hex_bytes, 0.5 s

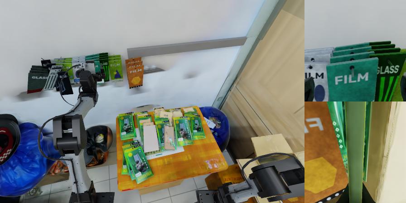R 731 801 149, 71 70 9, 70 -71 8, 8. L -344 565 717, -20 -3 98, 98 5 20, 98. Camera 869, 2 77 63, 100 -2 0

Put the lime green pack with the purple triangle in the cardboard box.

8047FA7FC800800800FB27DE7F98108137E380B000
